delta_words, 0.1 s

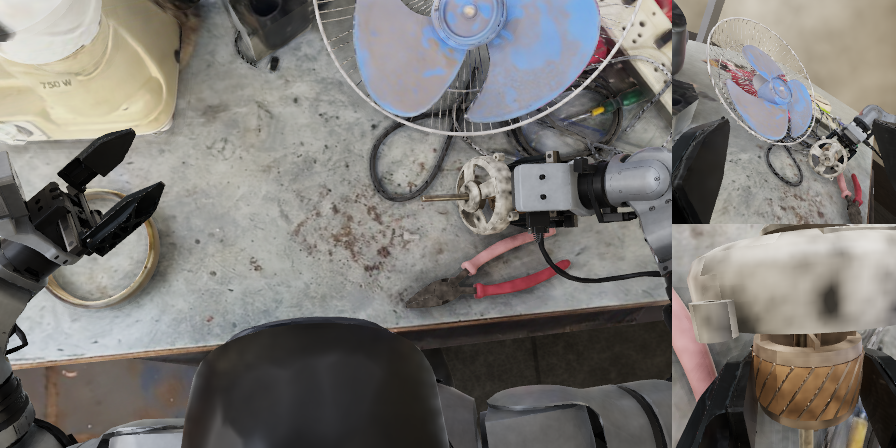R 210 628 159, -56 82 12, -5 -18 98, 50. L -175 449 142, 77 -12 63, 52 -47 -72, 80. Camera 657, 0 98 19, 100 0 0

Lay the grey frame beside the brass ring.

R left 41 up 40 away 7 tipaway 3 tipleft 4 close 20 L right 0 tipaway 0
